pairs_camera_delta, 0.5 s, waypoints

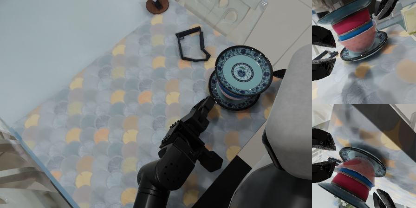R 400 -98 1004, -83 -8 55, -55 -6 -83, 21. L 163 -14 970, 43 -53 73, -58 46 67, 21. Camera 970, 0 -38 -93

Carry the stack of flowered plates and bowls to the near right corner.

done
